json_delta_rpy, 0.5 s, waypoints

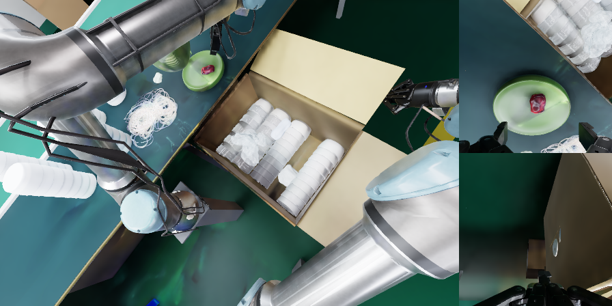R 765 -48 -83, -8 74 -67, -99 -11 0, 0. L 563 506 148, -33 37 -87, -75 -66 0, 88. Camera 263 -49 698, 3 40 -92, 60 -74 -31

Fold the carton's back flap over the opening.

{"right": {"position": {"x": -52.0, "y": 11.6, "z": 88.6}, "rotation": {"roll": 0.0, "pitch": 0.1, "yaw": 0.0}}, "left": {"position": {"x": 0.0, "y": 0.0, "z": -0.1}}}
